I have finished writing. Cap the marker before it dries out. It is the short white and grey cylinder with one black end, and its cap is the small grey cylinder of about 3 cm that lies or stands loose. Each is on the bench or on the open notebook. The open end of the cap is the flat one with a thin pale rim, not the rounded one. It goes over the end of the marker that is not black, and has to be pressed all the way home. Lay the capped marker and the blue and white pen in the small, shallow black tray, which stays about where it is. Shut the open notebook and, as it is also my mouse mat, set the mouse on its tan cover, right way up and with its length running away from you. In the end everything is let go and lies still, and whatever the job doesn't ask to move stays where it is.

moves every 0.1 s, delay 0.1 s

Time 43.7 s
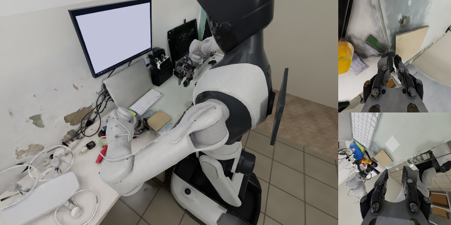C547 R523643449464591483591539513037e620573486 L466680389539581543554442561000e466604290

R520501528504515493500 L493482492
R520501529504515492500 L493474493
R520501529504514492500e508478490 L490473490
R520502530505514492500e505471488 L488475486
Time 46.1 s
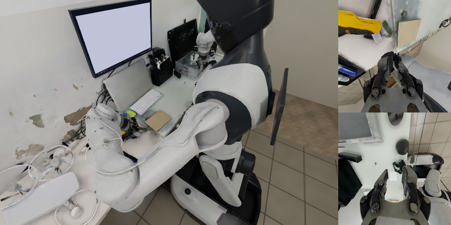C547 R570650511511598517581501441037e618541468 L455659373539581543554442561000e470593279

R524508529
R522508527e499504504
R522509527e491499503
R525509529
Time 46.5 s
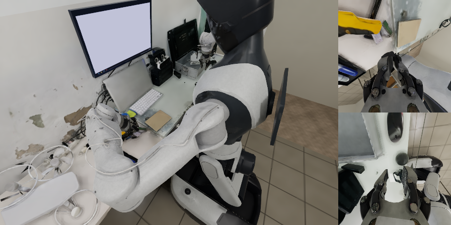C547 R578652522512598516580500440037e618543470 L455659373539581543554442561000e470593279

R523510526
R518511521e489503507
R517512519e482500506
R519511519 Le499494500
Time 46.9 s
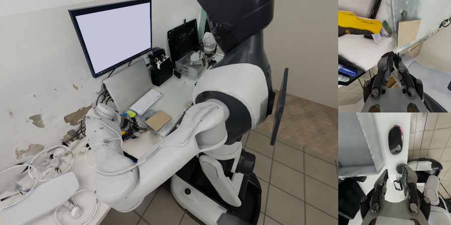C547 R585656532511598517580501440037e615545473 L455659373539581543554442561000e470593279

R517511516 Le499494500
R513512515e488505507 L500502499
R512511514e485504507
R513509511
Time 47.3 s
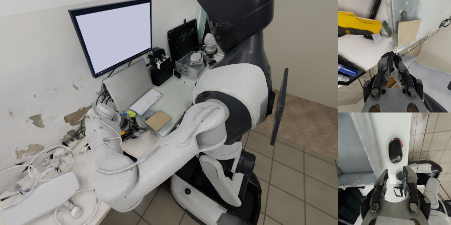C547 R591660539512598517580501440037e611547475 L455659373539581543554442561000e469592279

R509507507
R507507505
R506506505e491502503
R505506505e489501503
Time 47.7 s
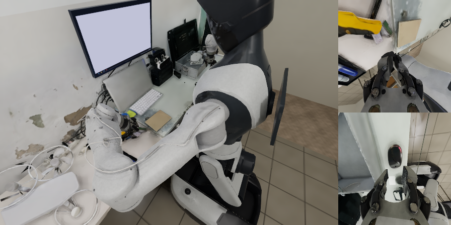C547 R593663542512598517580500440037e609548477 L455659373539582543554442561000e469592279

R506505504
R505504502
R504504502
R504505503
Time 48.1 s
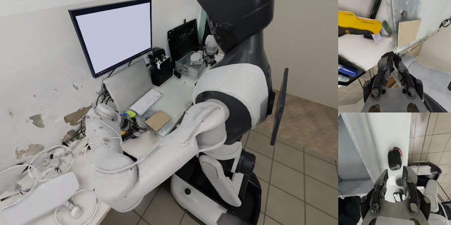C547 R595664544513598517580500440037e607549478 L456659373539582543554442561000e469592279

R504506503
R502504501e495501501
Re494499500
hold
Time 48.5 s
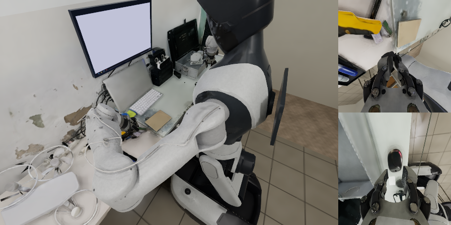C547 R596666545513598517580500440037e606550479 L456659373539581543554442561000e469592279

hold
hold
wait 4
R499505499500500501539
R498509498501500501539
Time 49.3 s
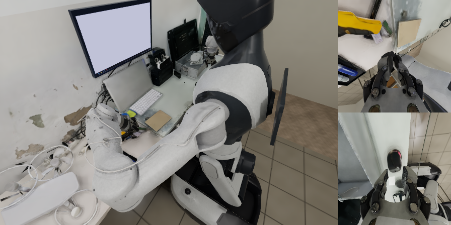C547 R596666545513598517580500440043e606550479 L456659373539581543554442561000e469592279

R498514496501501501526
R496516496500501501508
R497517496
R497517497500500501500
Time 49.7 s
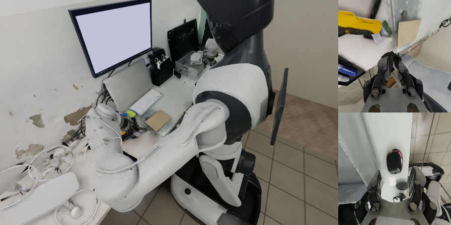C547 R595671544512598517579501439075e606553481 L456659373539581543554442561000e469592279

R497517498
R498516498
R498513499501500501500
R499507500
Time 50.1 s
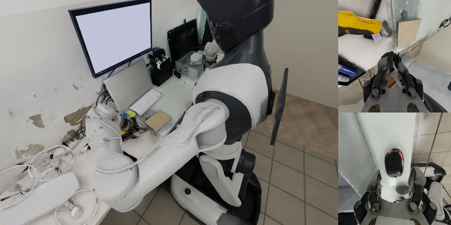C547 R595678543511598518579502439076e606556483 L456659373539581543554442561000e469592279

R499506499
R498507500
R498507500
R499505500
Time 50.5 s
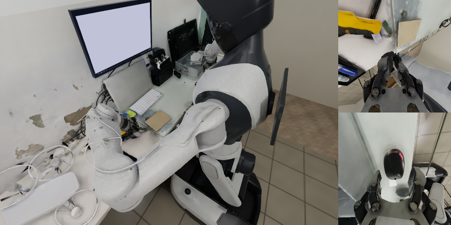C547 R595680543511598518579503439076e607558483 L456659373539581543554442561000e469592279

R499505501
R499506501
R499505501
R499503501
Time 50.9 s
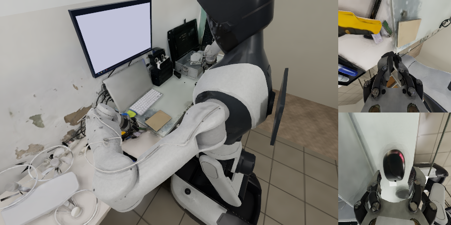C547 R595682543511598518579503439076e607559484 L456659373539581543554442561000e469592279

hold
hold
hold
R499500501500500500460
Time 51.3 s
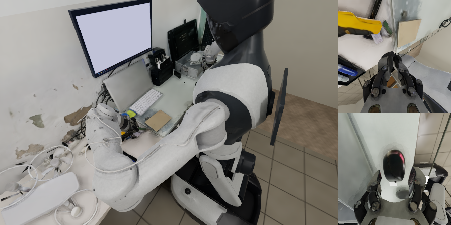C547 R595683543511598518579503439076e607560484 L456659373539581543554442561000e469592279

R500500500500500500460
R500500499500501500460
R500500499500501500460
R500500499500500500460
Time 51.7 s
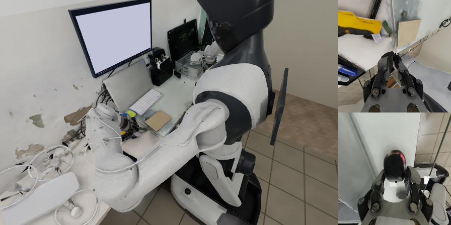C547 R594683543511598519579503438053e607560484 L456659373539581543554442561000e469592279

R500500499500500500460
hold
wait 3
R501497500
R500495499
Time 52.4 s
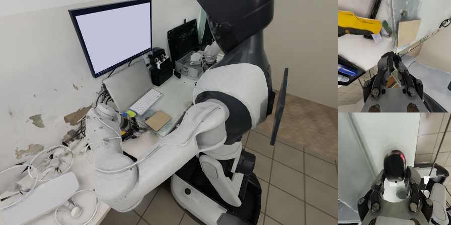C547 R594683543511598518579503438053e607559484 L456659373539581543554442561000e469592279

R498488498
R496482496
R490472488
R484465480
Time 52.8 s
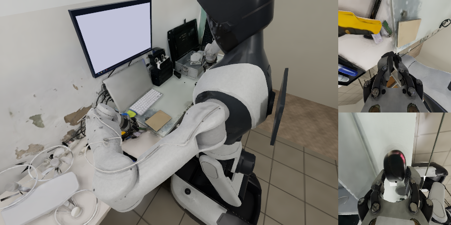C547 R594678541511598518578503438053e607555482 L456659373539581543554442561000e469592279

R481469478
R481477478
R481484475500498500490
R479485475500496500490e502485487
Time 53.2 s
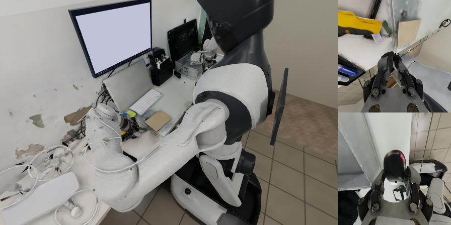C547 R587667531511598518578503438053e606545475 L456659373539581543554442561000e469592279

R477488474500494500490e502487488
R475490473500492501490
R476491473500492501490
R476492474501490501490
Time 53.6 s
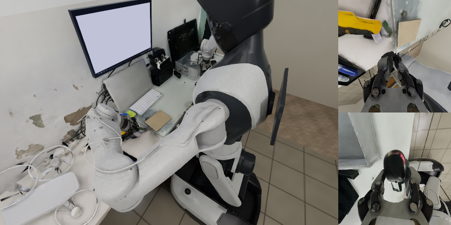C547 R578663520510598518583502445053e606540471 L456659373539581543554442561000e469592279

R475494473501488500490
R476494473500488500490
R476495473500488500490
R475497473501488500490
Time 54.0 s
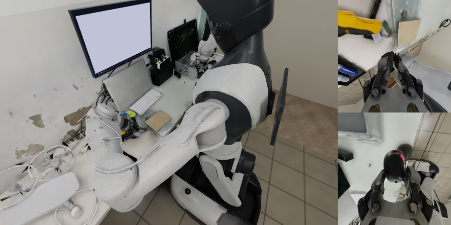C547 R569661509507598520591502458053e604536468 L456659373539581543554442561000e469592279

R476498473501488500490
R477499472500487500490
R476499471500487500490
R476500472500488500490
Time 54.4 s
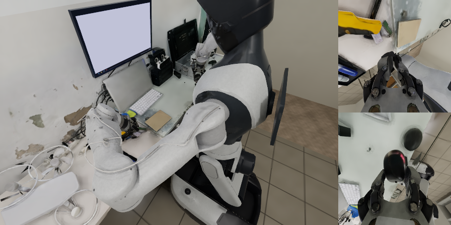C547 R560660498503598521597502474053e601535466 L456659373539581543554442561000e469592279

R477501472500488500490e491501501
R477502471500487500490e489501502
R477502471500487500490
R477502472500487499490
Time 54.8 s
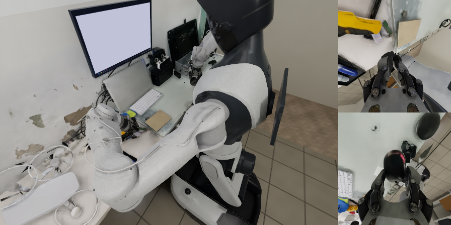C547 R551661487500598522600502491053e596534466 L456659373539581543554442561000e469592279

R476503471500487499490
R477503471500488500490
R477504471500488500490
R477504471500487500490
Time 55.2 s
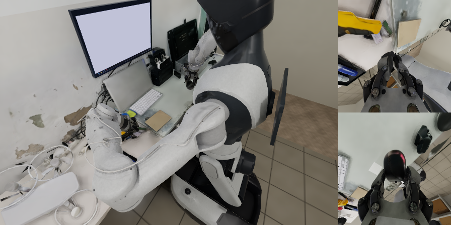C547 R542662476497598522600502508053e589534465 L456659373539581543554442561000e469592279

R477504471500487500490
R477505471500487499490
R477505470500487499490
R477505472500488500490
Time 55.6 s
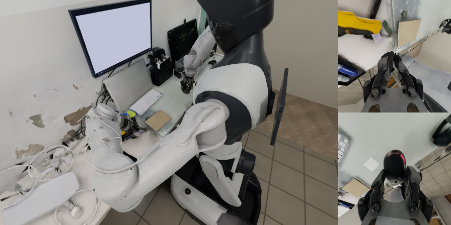C547 R532663465494598521597501525053e579535463 L456659373539581543554442561000e469592279

R477505472500488500490
R476505471500488500490
R477505471500488500490
R478506471500487500490
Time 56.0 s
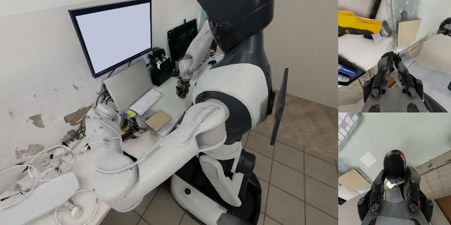C547 R523665454490598520591501541053e569537460 L456659373539581543554442561000e469592279

R477506470500487500490
R478506470499488499490
R477506470499487499490
R477506470500487500490
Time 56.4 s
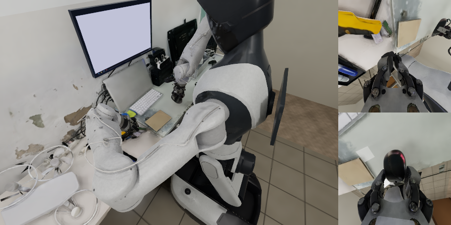C547 R514668442488598517583500556053e559540456 L456659373539581543554442561000e469592279

R478506470500488500490
R478506470500488500490
R477506470500488500490
R478506470500488499490
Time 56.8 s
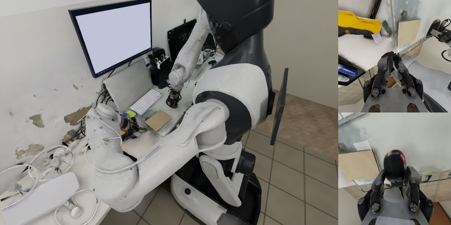C547 R505670431485598516572500569053e551543450 L456659373539581543554442561000e469592279

R478506470499489499490
R478506470499490500490
R478506469500493500490
R478507468500494500490
